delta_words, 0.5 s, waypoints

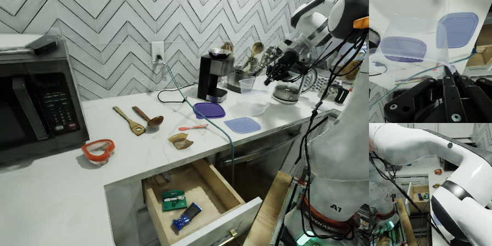R 416 281 837, -63 73 -27, 35 -4 -94, 5. Camera 468, 3 54 84, 100 -5 0

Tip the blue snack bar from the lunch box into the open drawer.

R right 30 up 2 away 29 tipaway 6 ccw 2 tipleft 8 close 5
